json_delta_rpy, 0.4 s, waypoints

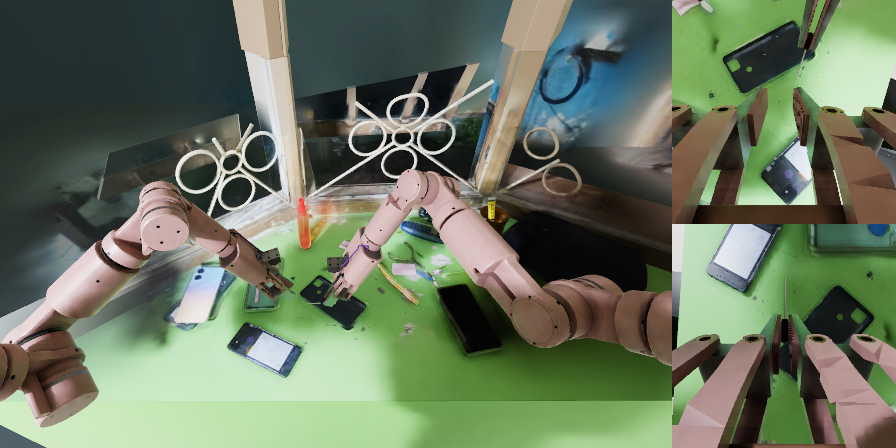R 491 16 101, -2 42 -91, 100 6 0, 7. L 494 109 128, 17 -47 -87, -94 -35 1, 24. Base. Camera 59 1 699, 75 0 -66, 0 -100 0

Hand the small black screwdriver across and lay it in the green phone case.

{"right": {"grip": 0.00}, "left": {"position": {"x": -4.1, "y": -25.1, "z": 9.4}, "rotation": {"roll": -0.1, "pitch": -0.1, "yaw": -16.0}, "grip": 0.35}}
